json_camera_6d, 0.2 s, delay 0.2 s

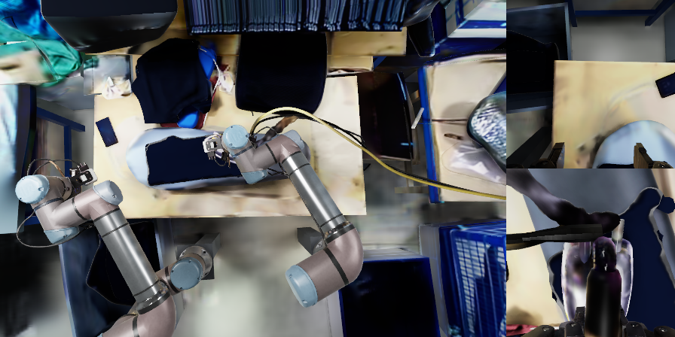R -102 -92 1329, -17 2 99, -32 95 -7, 31. L -588 76 1187, -1 7 100, -2 -100 7, 70. Camera 1543, 0 -7 -100
{"right": {"position": [-0.102, -0.092, 1.329], "rotation": [0.933, 0.326, 0.152, -0.318, 0.945, -0.072], "gripper": 0.031}, "left": {"position": [-0.588, 0.076, 1.187], "rotation": [-1.000, 0.021, -0.007, -0.022, -0.997, 0.069], "gripper": 0.070}}

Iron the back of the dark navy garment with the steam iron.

{"right": {"position": [-0.135, -0.091, 1.330], "rotation": [0.932, 0.326, 0.158, -0.318, 0.945, -0.074], "gripper": 0.000}, "left": {"position": [-0.588, 0.076, 1.187], "rotation": [-1.000, 0.021, -0.007, -0.022, -0.997, 0.071], "gripper": 0.070}}
